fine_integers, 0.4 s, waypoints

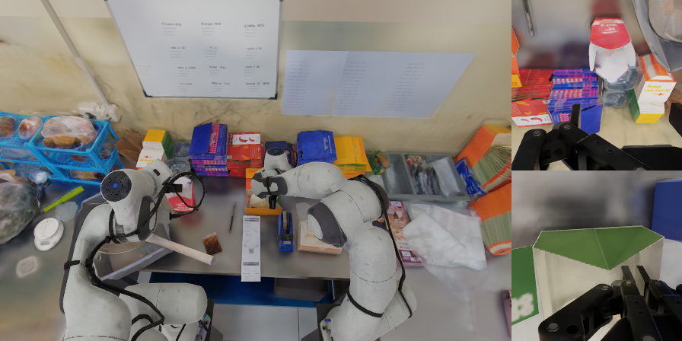R 477 -22 31, -21 0 -98, -98 0 21, 9. L 352 364 398, 51 3 -86, -1 100 3, 88. Camera -141 23 1230, 57 3 -82, 4 -100 -1
47689,-2242,3144,21091,-21064,-2295,936,35201,36360,39783,-11,26090,375,8840

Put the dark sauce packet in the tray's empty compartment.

47504,-490,3692,20962,-21248,-2318,975,35202,36360,39785,-11,26090,375,8840
